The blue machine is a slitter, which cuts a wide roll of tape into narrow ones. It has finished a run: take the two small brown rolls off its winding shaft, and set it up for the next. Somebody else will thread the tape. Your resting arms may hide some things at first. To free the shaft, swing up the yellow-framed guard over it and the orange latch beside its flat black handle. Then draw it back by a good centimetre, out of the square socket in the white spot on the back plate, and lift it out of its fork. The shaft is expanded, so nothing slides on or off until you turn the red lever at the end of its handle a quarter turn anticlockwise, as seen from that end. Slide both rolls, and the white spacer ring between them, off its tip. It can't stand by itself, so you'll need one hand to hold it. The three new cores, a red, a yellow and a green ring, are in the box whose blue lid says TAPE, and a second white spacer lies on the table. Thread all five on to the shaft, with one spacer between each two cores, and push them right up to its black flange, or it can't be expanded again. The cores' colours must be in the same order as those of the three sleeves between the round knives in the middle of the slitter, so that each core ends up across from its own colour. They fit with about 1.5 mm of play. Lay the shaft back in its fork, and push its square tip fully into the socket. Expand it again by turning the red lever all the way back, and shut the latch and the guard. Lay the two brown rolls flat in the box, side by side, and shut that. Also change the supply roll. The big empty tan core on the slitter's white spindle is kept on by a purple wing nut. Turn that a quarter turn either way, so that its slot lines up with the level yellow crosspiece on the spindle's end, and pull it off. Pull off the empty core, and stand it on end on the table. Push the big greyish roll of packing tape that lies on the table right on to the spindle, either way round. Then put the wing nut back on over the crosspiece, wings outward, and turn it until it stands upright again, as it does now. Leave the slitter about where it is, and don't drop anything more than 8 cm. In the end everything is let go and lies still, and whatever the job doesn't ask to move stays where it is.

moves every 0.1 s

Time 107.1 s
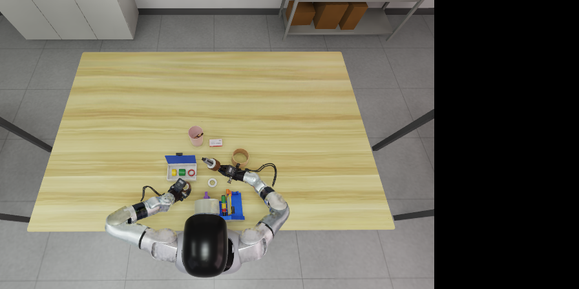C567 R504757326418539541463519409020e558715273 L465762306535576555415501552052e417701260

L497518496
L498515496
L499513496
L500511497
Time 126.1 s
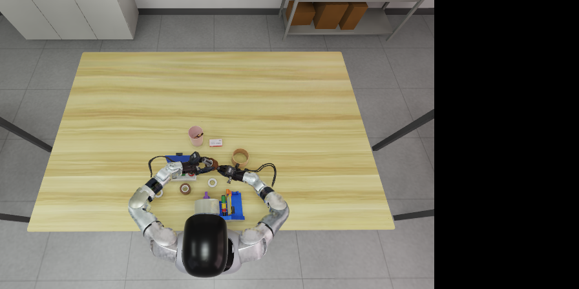C567 R503757326417538541464519409020e558715273 L496737326590534528461533586052e430708277

R503500501 L487472500501498503500
R503500501 L489470499501498503500
L490469498501499503500
R502502501 L490469498501500502500
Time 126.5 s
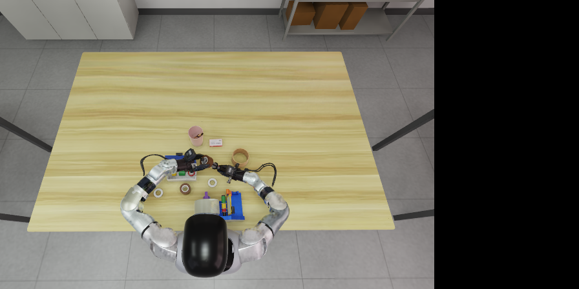C567 R503756326417537541464519409020e558715273 L490729327587539531457529585052e426701275

R503504501 L490467499501500501500
R502504500 L490467499
L491468497
R498500498 L482480493499499500500
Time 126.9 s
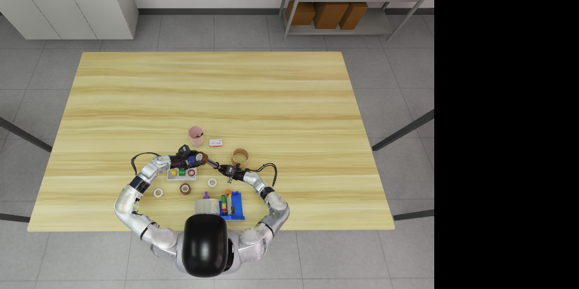C567 R504757326418539542463519409020e558715273 L485719327585542532455527585052e423695273

R498499498 L473489489499495503500
R498499498 L472507486499493506500
R498499499 L479520484498493507500
L484525485498493507500
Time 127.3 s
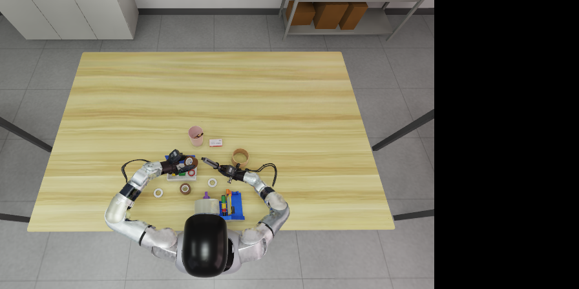C567 R504757326418539542463519409020e558715273 L474723322577550539445524580052e419692265

L483526486499492507500
L482528485499492507500
L482527486499492507500
L482527487499492508500
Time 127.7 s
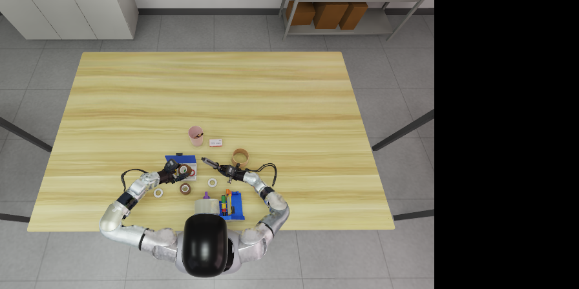C567 R504757326418539541463519409020e558715273 L467734317567559545434520573052e416692259

L480529487499491509500
L479529487499491509500
L479529487499492509500
L479530487499492509500
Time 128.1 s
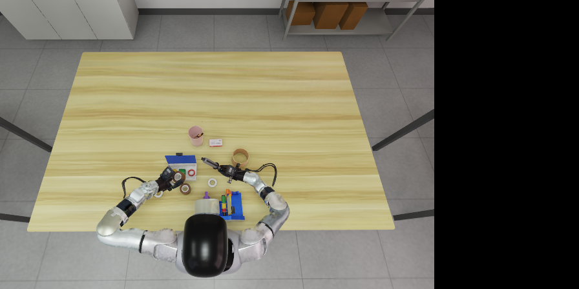C567 R504757326418539541463519409020e558715273 L459744312555567550425513565052e415691254

L479530487499492509500
L478530486499491509500
L477530486499491510500
L478529486499491509500
